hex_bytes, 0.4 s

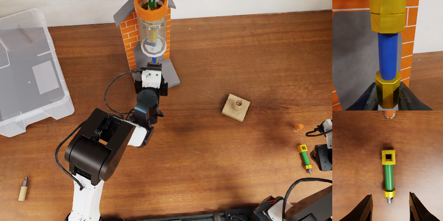R 455 802 177, -3 97 26, 99 -1 14, 35. L -36 778 462, 8 6 99, 100 0 -8, 20. Camera 893, 0 93 37, 100 0 0

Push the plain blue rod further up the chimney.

800800800800800800A4980B8257FA9C28217B4EBC
